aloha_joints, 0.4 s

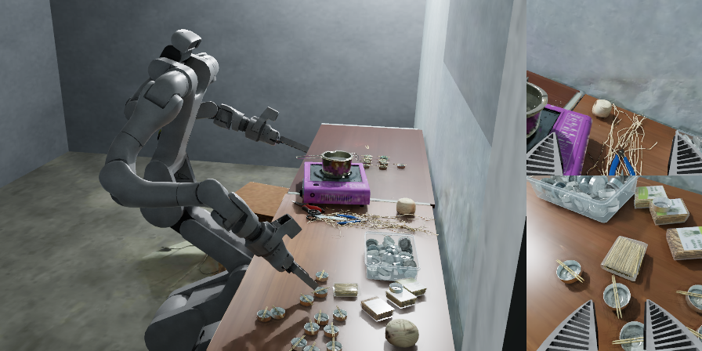R joints -100 -46 27 -113 18 -42 48, 315 -381 62, 56 37 -74, 55 -83 0, 52. L joints 141 -18 -9 -168 -17 31 -11, 220 257 245, 94 0 -34, 12 -94 32, 119. Base. Camera 458 -1728 866, -19 92 -34, 98 20 0
[2.457, -0.313, -0.152, -2.935, -0.301, 0.540, -0.190, 0.99, -1.738, -0.811, 0.464, -1.975, 0.321, -0.740, 0.836, 0.43, 0.000, 0.000, 0.000]

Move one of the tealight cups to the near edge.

[2.457, -0.313, -0.152, -2.935, -0.301, 0.540, -0.190, 0.99, -1.679, -0.812, 0.383, -1.951, 0.313, -0.744, 0.814, 0.44, 0.000, 0.000, 0.000]
